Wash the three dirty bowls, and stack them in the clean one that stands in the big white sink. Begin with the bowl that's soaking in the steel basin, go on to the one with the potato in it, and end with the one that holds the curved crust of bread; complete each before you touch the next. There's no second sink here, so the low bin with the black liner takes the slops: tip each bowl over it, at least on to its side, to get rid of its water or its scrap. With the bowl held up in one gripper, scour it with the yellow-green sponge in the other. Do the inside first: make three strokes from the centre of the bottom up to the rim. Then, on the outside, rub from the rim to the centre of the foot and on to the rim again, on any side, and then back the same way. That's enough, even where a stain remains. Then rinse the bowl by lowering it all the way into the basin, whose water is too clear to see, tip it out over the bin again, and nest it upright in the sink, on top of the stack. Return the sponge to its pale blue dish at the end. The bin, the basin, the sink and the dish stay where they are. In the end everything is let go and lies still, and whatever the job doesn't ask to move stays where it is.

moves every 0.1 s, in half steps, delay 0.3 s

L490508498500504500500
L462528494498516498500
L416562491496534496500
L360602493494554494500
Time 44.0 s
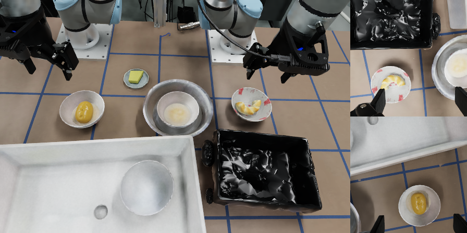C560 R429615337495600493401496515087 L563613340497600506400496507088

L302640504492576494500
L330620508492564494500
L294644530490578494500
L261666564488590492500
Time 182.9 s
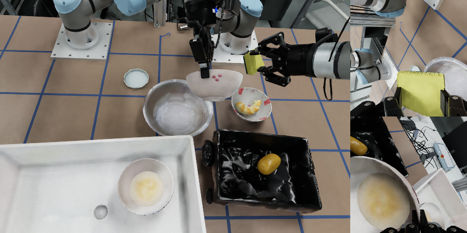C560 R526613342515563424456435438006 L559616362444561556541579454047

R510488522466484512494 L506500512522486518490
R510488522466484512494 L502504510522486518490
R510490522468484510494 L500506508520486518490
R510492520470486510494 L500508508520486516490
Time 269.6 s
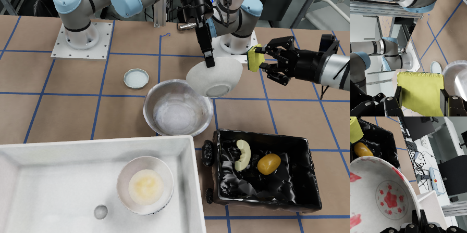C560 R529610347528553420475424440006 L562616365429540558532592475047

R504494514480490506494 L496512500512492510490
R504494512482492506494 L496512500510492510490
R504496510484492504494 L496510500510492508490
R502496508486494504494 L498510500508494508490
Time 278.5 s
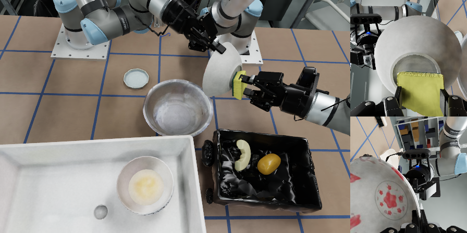C560 R537607357577523440513403479006 L550622345414518547518598496047

R488496490508534496494 L522496528502508498490
R488498490508536496494 L520498532500502500490
R488500490508536496494 L520498538498498500490
R490500490508534496494 L518498542498494500490
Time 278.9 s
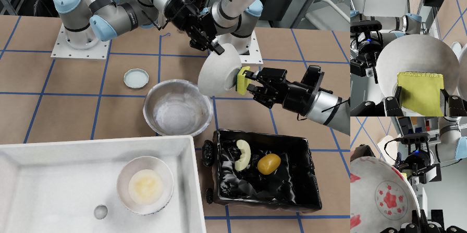C560 R535606356568525431508404474006 L553621349417518553519598497047

R490498492508528496494 L516498536
R490498492508528496494 L510498534
R490498494508530496494 L506500532500502500490
R490500494508528496494 L504500534
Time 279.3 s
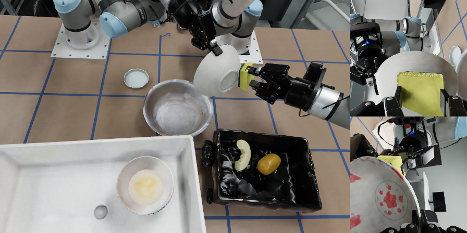C560 R534607355557526422502405470006 L555621353417518553519598497047

R492500494506526496494 L502502534500502500490
R492500496504522498494 L502502532
R494498496504518498494 L502502530498498500490
R496498498504516498494 L502500528
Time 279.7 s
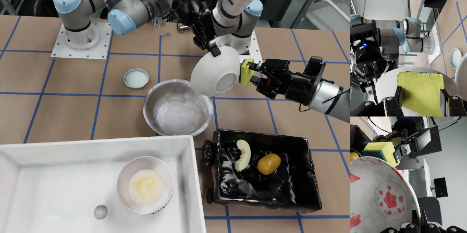C560 R532607354548528417497406466006 L556621357417517553519598497047

R496498498504514498494 L504500526
R496498498502512498494 L504500524
R496498498502510498494 L502500522
R498498498502510500494 L502500520
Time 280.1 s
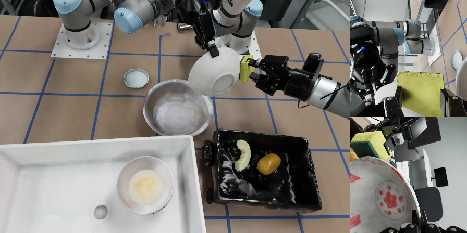C560 R532607354541529414493407465006 L556621360416517552519598497047

R498498498502508500494 L502500514
L504500512
L506498508
L508498506
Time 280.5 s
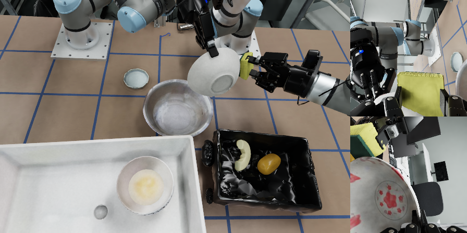C560 R531607353537530412491407464006 L557621363416517552518598497047

L508496506
L510496506
L508496506
L508496506
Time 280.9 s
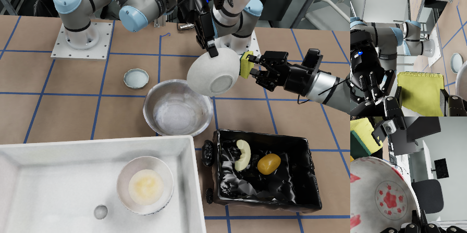C560 R531607353536531412491407464006 L557621364416517552518598497047

L508496504
L508496504
L508496504
L508496504
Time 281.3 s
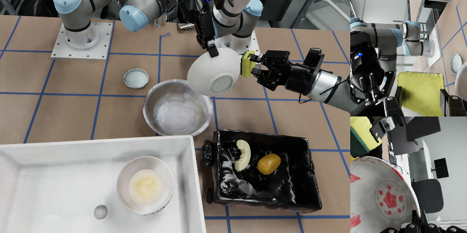C560 R531607353535531412490407464006 L558621365416517552519598497047

L508496504
L508496504
L508496504
L506496504
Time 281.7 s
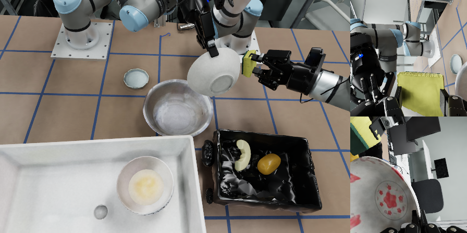C560 R531607353536531412491407464006 L559621365416517552519598497047

L504498504
L504498502
L502498502
hold
